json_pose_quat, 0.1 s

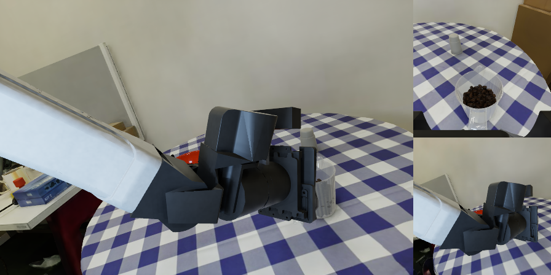R 478 -289 73, 89 -16 -43, -17 -99 1, 48. Camera 140 -404 339, 76 57 -31, 49 -82 -30
{"arm": {"position": [0.478, -0.289, 0.073], "rotation": [0.048, 0.843, -0.071, 0.531], "gripper": 0.048}}

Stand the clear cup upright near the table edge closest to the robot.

{"arm": {"position": [0.482, -0.289, 0.072], "rotation": [0.051, 0.840, -0.079, 0.535], "gripper": 0.049}}
